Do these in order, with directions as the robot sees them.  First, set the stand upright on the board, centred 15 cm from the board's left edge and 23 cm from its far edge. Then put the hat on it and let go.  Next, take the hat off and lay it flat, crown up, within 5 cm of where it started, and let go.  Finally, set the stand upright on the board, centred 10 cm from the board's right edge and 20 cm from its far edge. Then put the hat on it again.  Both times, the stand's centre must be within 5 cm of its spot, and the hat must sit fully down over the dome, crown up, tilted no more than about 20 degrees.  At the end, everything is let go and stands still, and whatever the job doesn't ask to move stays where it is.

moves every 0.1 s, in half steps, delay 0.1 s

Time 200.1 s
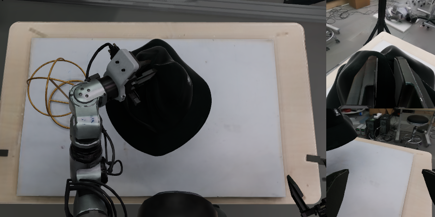C575 R577695266464527589593504536082e564695193 L498683319579534551555497416014e459692262

L567592418506526497490
L555592413506522497490
L546590410508520497490
L539584414508520497490
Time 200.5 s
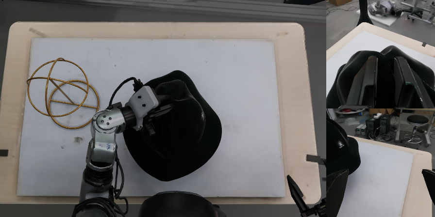C575 R577695266464527589593504536082e564695193 L507703304586534539543496410014e461706248

L535578419508518497490
L529564439508514497490
L522556456506512495490
L516546475504508496490
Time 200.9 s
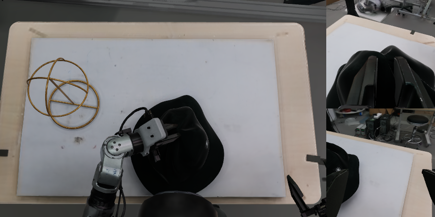C575 R577695266464527589593504536082e564695193 L512718292589533532534499406014e461711234

L512546481
L511538487
L509534489
L507520491
